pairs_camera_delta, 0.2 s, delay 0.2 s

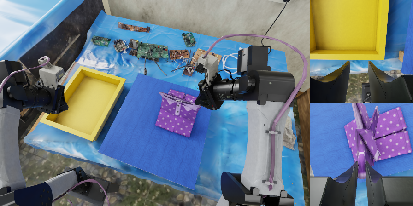R 148 -10 558, -62 -1 78, 60 -64 47, 12. L -354 9 622, 19 -8 98, 95 28 -16, 29. Camera 814, 0 -47 -88

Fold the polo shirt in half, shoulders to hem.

R: position x=-32 y=+30 z=-36 rotation rx=-5.6 ry=-1.0 rz=+4.2 grip=-12 | L: position x=+0 y=+0 z=+0 grip=+1
